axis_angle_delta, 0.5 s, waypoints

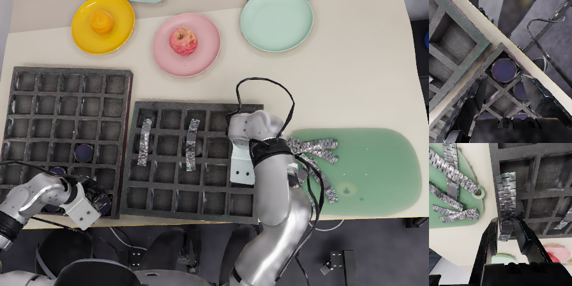R 311 -162 86, -1 -3 -100, 14 99 -3, 26. L 189 223 53, -14 -11 -98, -68 73 1, 58. Camera 147 -203 867, 22 16 -96, 2 -99 -16

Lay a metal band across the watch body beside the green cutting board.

right position: 1.2 1.6 -0.9; rotation: 0.54 0.00 0.84 2.9; gripper: 0.8
left position: 0.0 0.0 0.0; rotation: 0.41 -0.57 0.71 0.1
